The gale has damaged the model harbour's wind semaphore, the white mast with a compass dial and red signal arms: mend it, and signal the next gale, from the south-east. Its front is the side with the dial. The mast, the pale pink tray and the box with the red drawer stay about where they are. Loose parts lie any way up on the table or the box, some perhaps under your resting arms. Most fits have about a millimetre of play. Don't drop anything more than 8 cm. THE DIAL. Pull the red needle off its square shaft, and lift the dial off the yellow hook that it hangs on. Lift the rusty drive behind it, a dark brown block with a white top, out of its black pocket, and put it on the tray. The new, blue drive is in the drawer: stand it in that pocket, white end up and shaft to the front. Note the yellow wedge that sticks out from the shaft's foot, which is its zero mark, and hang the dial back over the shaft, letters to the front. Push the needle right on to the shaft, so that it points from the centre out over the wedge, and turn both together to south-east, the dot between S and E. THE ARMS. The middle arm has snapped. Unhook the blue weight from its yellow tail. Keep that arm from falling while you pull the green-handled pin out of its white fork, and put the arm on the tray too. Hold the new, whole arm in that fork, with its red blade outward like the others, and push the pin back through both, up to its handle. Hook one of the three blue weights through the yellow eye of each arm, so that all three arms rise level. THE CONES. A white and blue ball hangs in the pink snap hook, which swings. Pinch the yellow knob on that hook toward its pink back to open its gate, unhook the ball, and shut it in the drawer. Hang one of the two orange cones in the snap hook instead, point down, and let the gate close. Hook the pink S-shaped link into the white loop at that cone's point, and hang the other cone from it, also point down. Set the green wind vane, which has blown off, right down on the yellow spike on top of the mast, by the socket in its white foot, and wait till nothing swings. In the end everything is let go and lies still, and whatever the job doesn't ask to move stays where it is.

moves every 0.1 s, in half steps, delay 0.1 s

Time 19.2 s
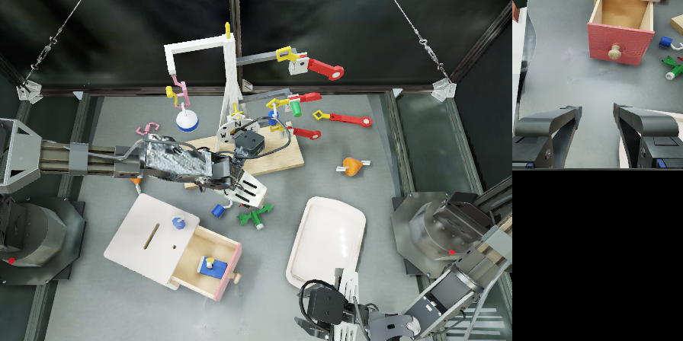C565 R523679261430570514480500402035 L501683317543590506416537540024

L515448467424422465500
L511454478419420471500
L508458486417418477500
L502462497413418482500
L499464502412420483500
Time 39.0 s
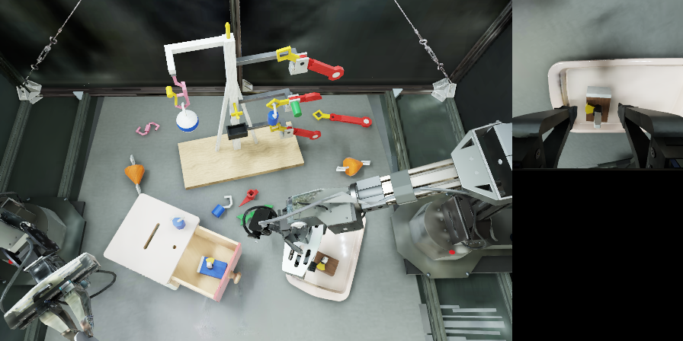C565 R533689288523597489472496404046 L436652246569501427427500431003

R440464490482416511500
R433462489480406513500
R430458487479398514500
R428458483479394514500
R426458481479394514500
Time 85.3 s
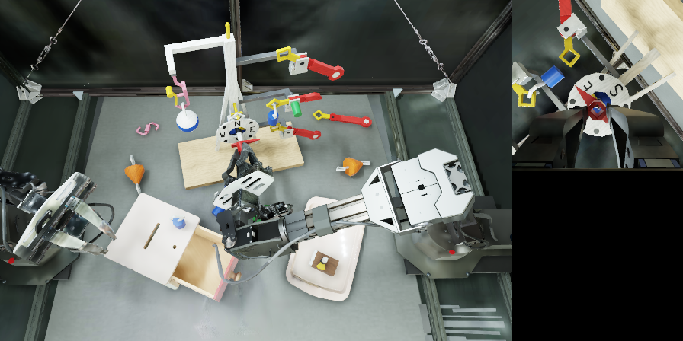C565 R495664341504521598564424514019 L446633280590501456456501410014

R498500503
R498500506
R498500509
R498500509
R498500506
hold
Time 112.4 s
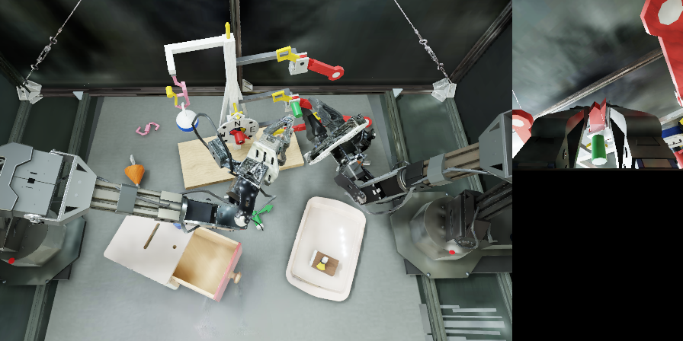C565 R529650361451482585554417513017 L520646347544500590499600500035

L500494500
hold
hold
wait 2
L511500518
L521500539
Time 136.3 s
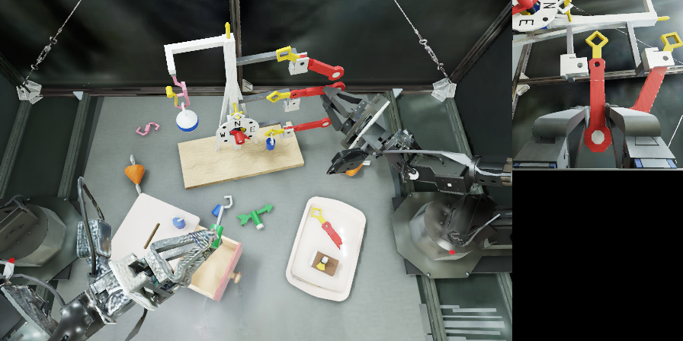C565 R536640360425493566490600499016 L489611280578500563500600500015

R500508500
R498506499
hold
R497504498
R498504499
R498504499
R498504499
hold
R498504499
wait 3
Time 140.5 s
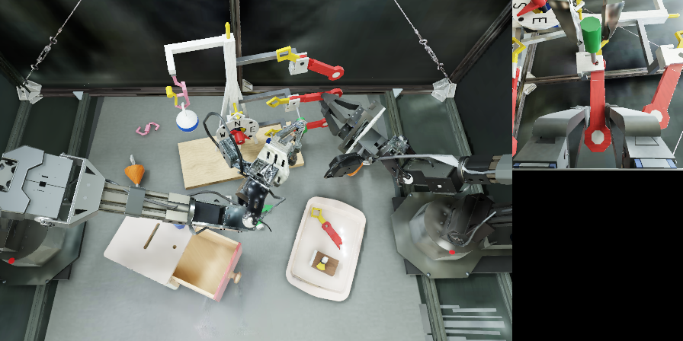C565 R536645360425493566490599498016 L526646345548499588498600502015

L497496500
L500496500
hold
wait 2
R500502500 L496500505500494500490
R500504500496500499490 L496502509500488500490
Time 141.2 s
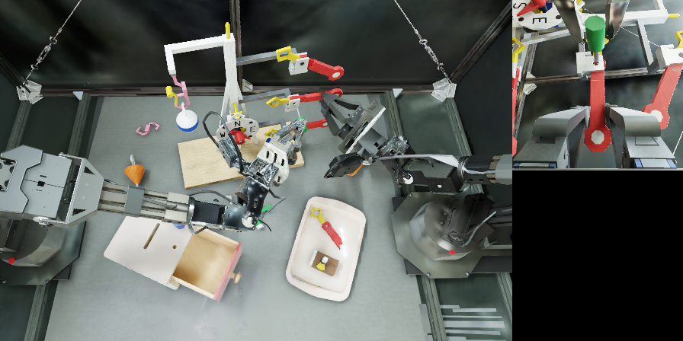C565 R536645360425493566489599498016 L525644345547499588499600501015

R498504499 L498504509500490500490
L502514504
L503520500
L503522500
L503520502
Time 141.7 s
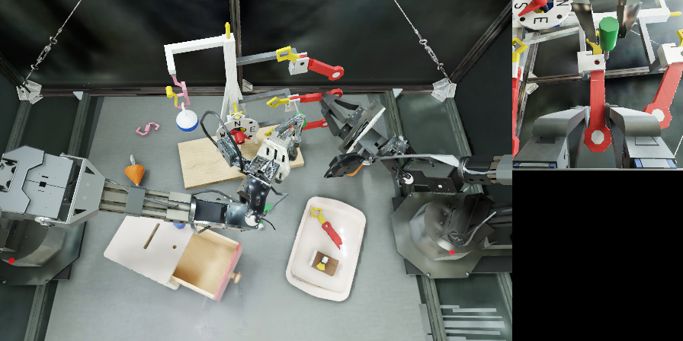C565 R536646360426494567490599497016 L525643346544498590501600501015

L502514501
L502508501
L502504501
hold
hold
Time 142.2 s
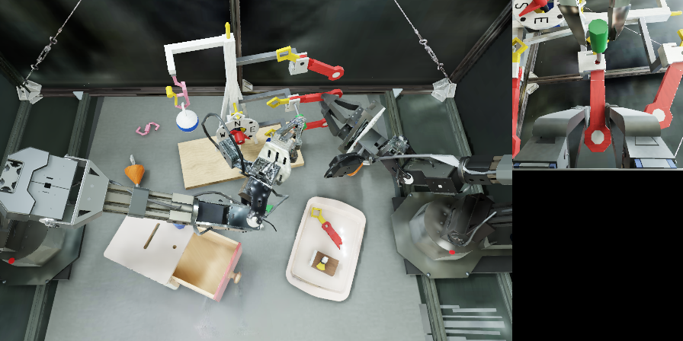C565 R536646360426495567490599497016 L525644346544499590499600501015

L499500502
L499500504
L497500508
L498500509
L496500509
L496500509
L496500509
L496500509
L496500509
L496500509
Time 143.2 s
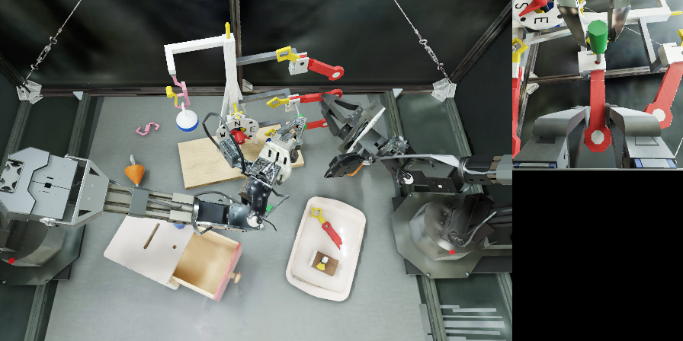C565 R536646360426495567490599496016 L525645346544499590499600502015

L496500505
L499496502
L500496497
L498496499
hold
L500496500
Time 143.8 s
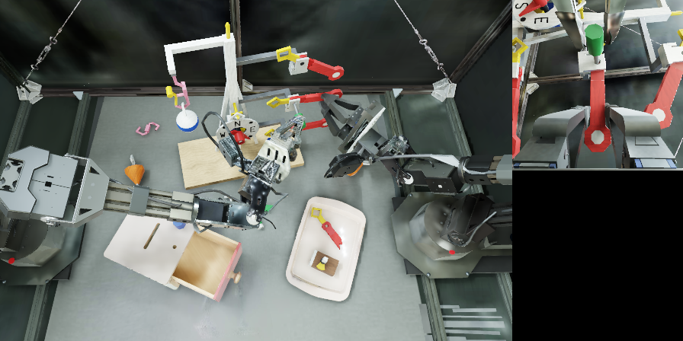C565 R536646360426495567490599496016 L525645347544499590499600502015

L500496500
L501496498
L501496498
L501496498
L501496498
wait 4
L499498502
L498494506
L498494506
L497498508
L496498509
L495498514
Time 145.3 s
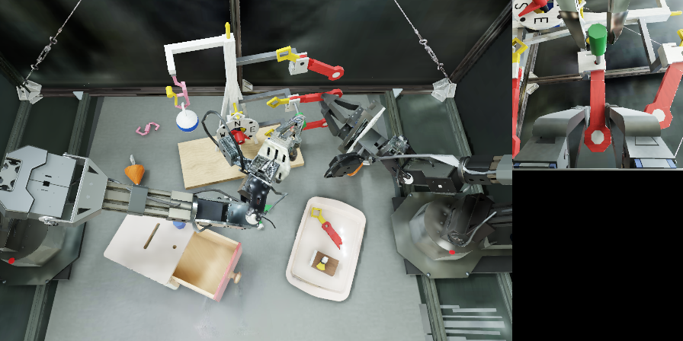C565 R536646360426495567490599496016 L525644347544500590499600501015

L495500516
L493498520
L494498518
L491498521
L492498524
L489498527
L490498530
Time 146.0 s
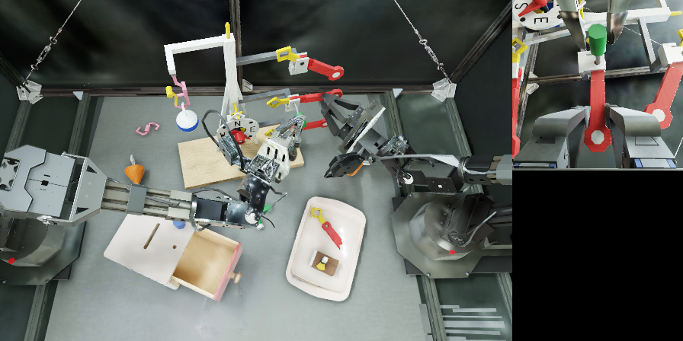C565 R536646360426495567490599496016 L525645347545500589499600500015

L489496532
L489496534504494501490
L488496536504494501490
L487496538504494501490
L487496540504494501490
L487496543504494501490
L485496546503494500490
L485498549503494500490
L500500500500500500490
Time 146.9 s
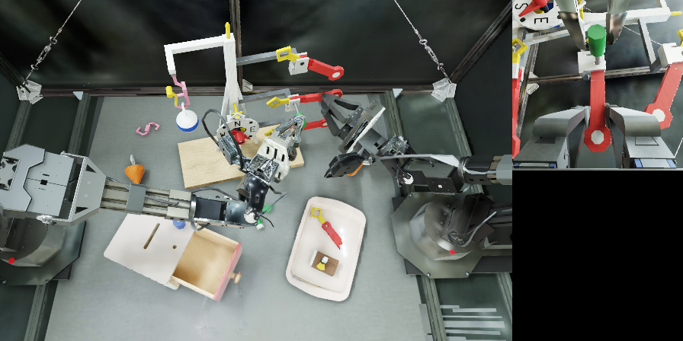C565 R536646360426495567490599496016 L525645347546500589500600500015

hold
hold
hold
R500500500501500498509 L499502504
L501504506502498501490
L501506508
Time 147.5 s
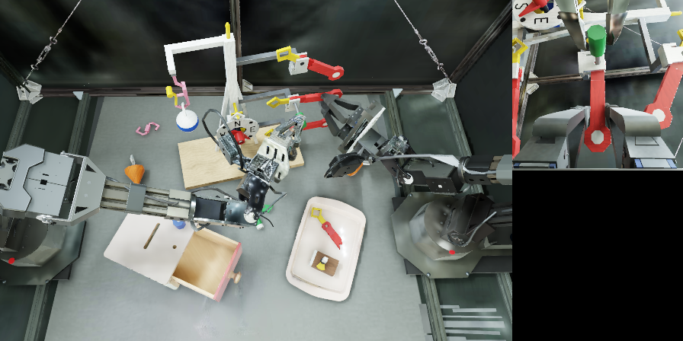C565 R536646360426495567490599496016 L525645347546500589500600500015

L500508510503496502490
L500514510504496505490
L502512511505496504490
L500512513503496502490
L499508514
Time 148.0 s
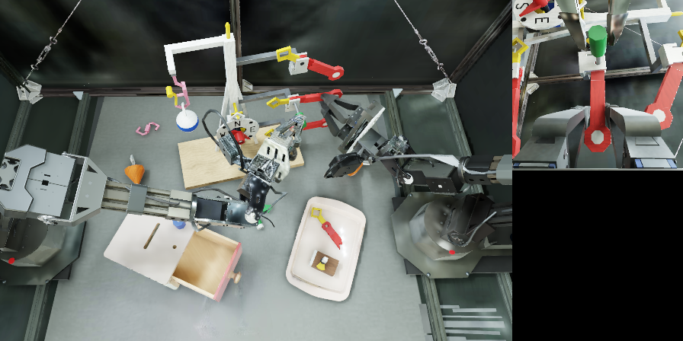C565 R536646360426495567490599497016 L525645347545500589499600501015

L498506513
L495504516
L495502516
L494500518503496500490
L493498520
L493498520
L490498523
L491498526
L489498527
L489498532
L489498532
L489500534
L488498539
L487496540
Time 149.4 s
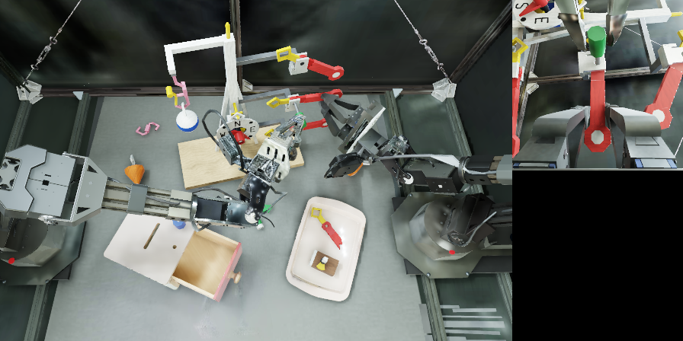C565 R536646360426495567490599497016 L525645347545499589499600501015

L486496542
L485498546503494500490
L484498548503494500490
L483496552503492500490
L482496554502492501490
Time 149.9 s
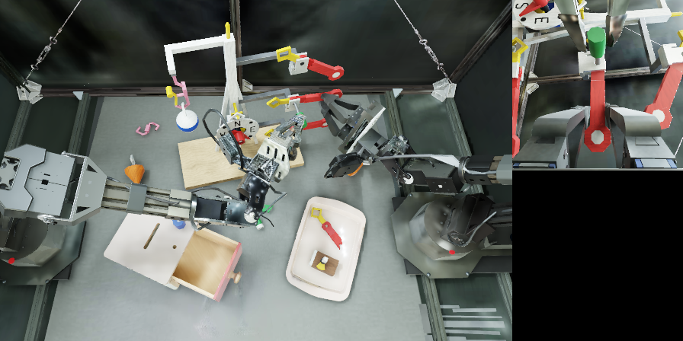C565 R536646360426495567490599497016 L525645347546499589500600501015

L500500500500500500490
L500500500
L498500506
L498500506
L496500505
L494500508
L493498510502498501490
L493498510
L493500512
L491500516
L488500519
L489498522
L490498523
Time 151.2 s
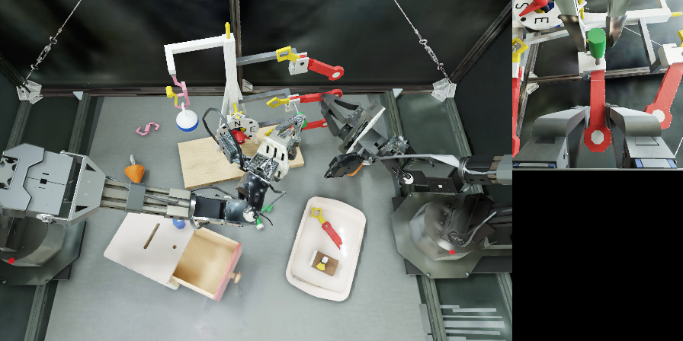C565 R536646360426495567490599497016 L525645348546499589499600501015

L490498520
L493500512
L494500511
L492498514
L492500517
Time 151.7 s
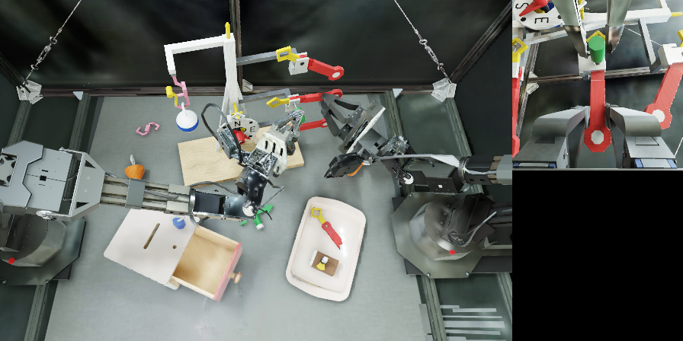C565 R536646360426495567490599497016 L525645350546499589499600501015

L492500517
L490498520
L492500517
L493500512
L494500511
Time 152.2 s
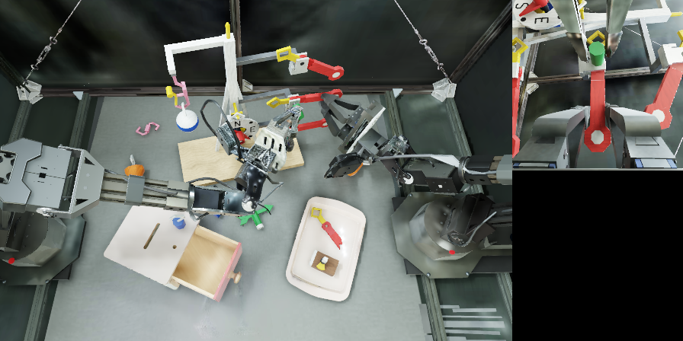C565 R536646360426495567490599497016 L524645353546499589499600501015

L493498512
L493498512
L492498514
L493498512
L493500512
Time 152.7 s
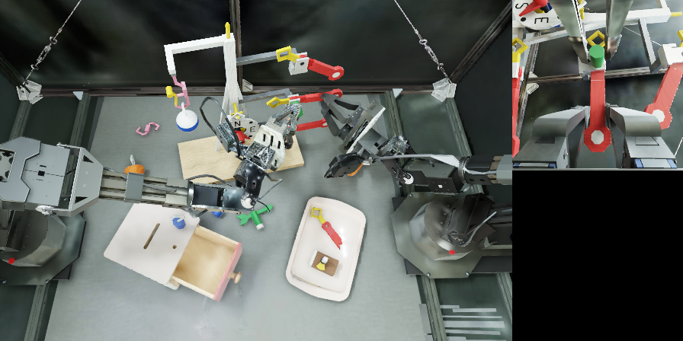C565 R536646360426495567490599497016 L524645354546499589499600501015

L494500511
L494498511
L494500511
L494498511
L494498511
L494498511
L494500511
L494500511
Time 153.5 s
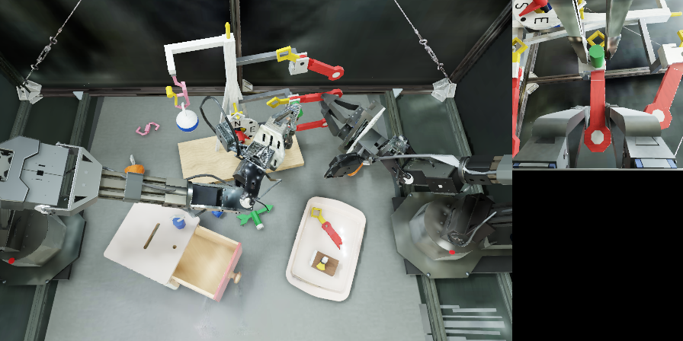C565 R536646360426495567490599497016 L524645354547499588499600502015

L496500509
L496498509
L496498509
L497500508
L497500508
L497498508
L497498508
R500498500500500500514 L496500509
R500500500500500500513 L496498509
R500502500500500500508 L497498508
R498500499 L496500505
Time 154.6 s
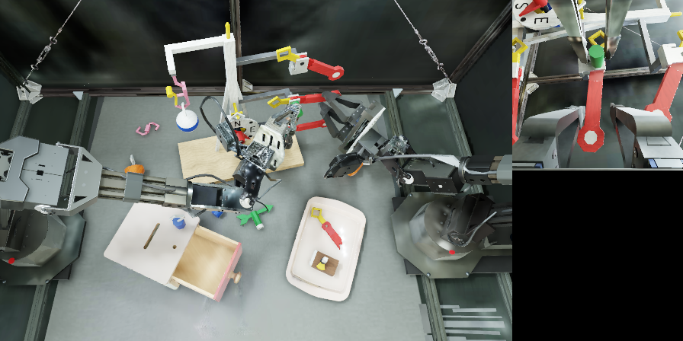C565 R536646360426495567490599497028 L524645354547499588499600502015

R511502488 L498500503503498500514
R521502479 L496500505501498498513
R530506470 L497502500500498500509
R533510467 L501508496
R521510479 L493510477
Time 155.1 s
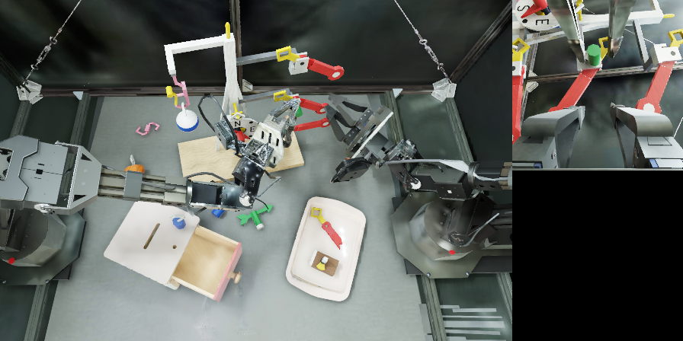C565 R541645357426493567489599498029 L523643355546498589500600503027

R511508488 L483512459499500504500
R504508495 L476518446498498513514
R502508497 L474526435494498521514
R500508497 L476542426489496542508
R500508497 L479552411483496555500
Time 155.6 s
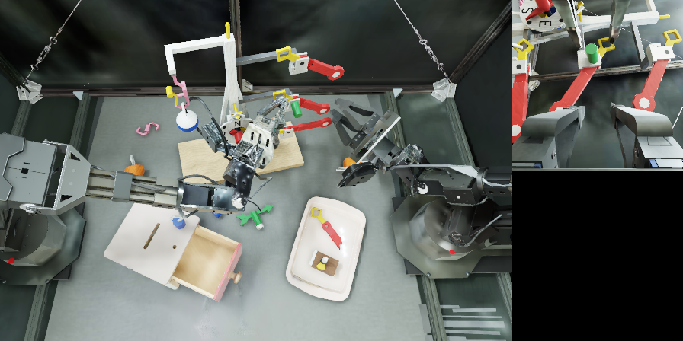C565 R542645355426494567489599497029 L514645354536504593488599500041

R500506497 L476572396475502576500
R501504498 L468580393468506589500
L466586396460516595500
L464588399456522594500
L465588398453534592500
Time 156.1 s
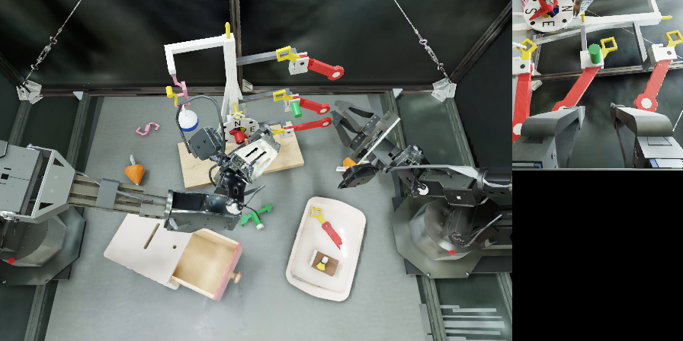C565 R542646355426494567490599497029 L502660343517545588427565481041

L466584396449540590500
L466592396445550586500
L464600402441554584500
L464594405437560576500
L464588405435562572500
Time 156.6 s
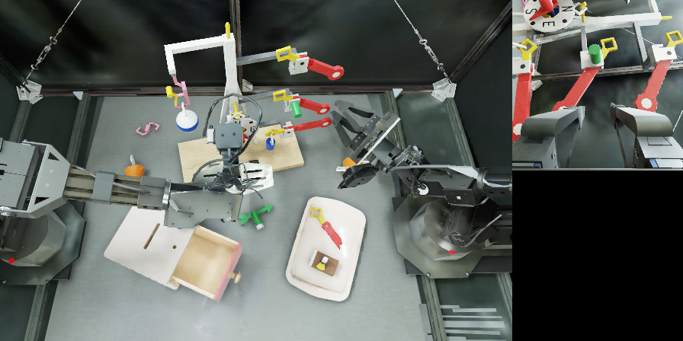C565 R542646355426494567490599497029 L489676331497581558400496500041

L466588406436564562500
L466584409434564553500
L470568414440558540500
L472556421443550532500
L485542433464532521500
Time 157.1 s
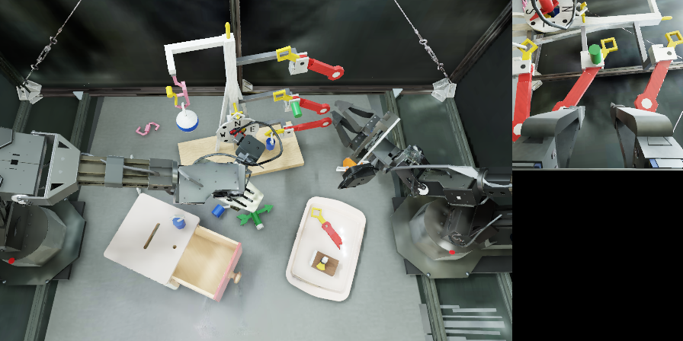C565 R542646355426494567490599497029 L480687321480596522419472551041

L496536446483516509500
L504528452494508505500
L506528456495508504500
L507526458498508503500
L507526458498508503500
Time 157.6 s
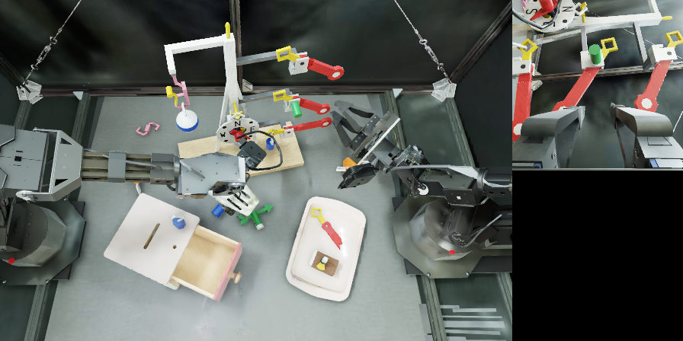C565 R542646355426494567490599497029 L479689319478596516422472556041

L505522464498508503500
L504512475
L501506488
hold
hold
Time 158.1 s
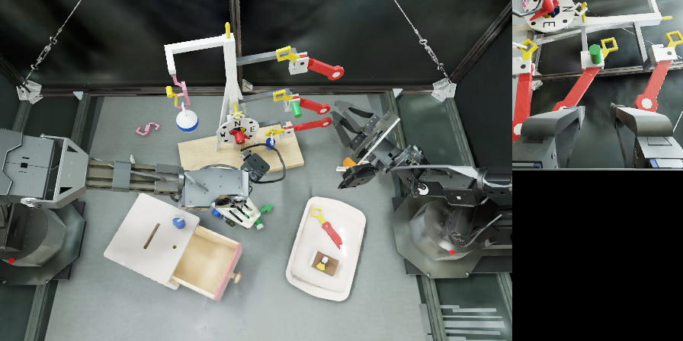C565 R542646355426494567490599497029 L480691314477596516424472559041

hold
L495524504
L490548503502496501500
L488556506
L488552509
L496534509
